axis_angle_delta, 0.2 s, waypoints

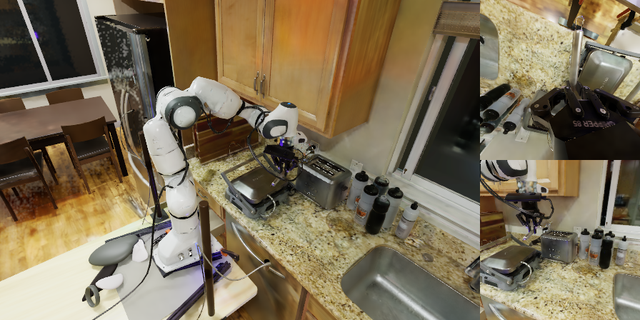R 485 -86 302, 4 0 -100, -32 95 -1, 18. Camera -319 -803 1060, 51 67 -55, 80 -60 0

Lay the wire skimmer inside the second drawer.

position: 1.3 6.7 -0.3; rotation: -0.18 0.31 -0.93 9.5; gripper: 0.0
